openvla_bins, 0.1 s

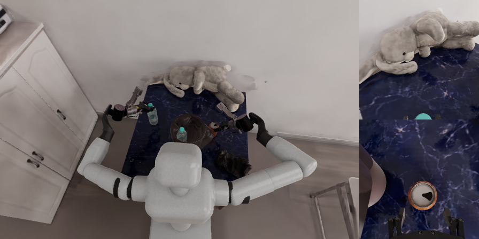R 254 44 1282, -35 9 93, 77 -54 34, 70. L -194 -91 1313, 59 -22 78, 71 59 -37, 51. Camera 1263, -1 -54 -84

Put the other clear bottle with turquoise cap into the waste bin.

128 128 128 128 128 128 255 128 128 128 128 130 128 33
